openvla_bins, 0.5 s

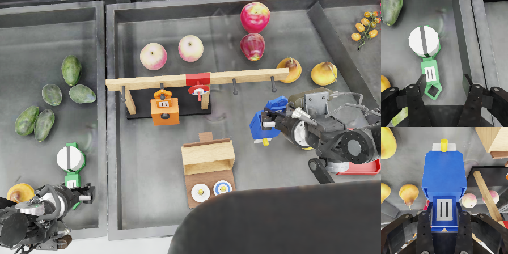R 212 -40 915, -20 -31 93, -98 12 -18, 39. L -303 158 960, 2 -10 100, 100 3 -2, 63. Camera 1053, 0 -33 -94

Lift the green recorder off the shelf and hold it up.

128 123 134 146 138 120 0 114 136 138 130 120 107 186
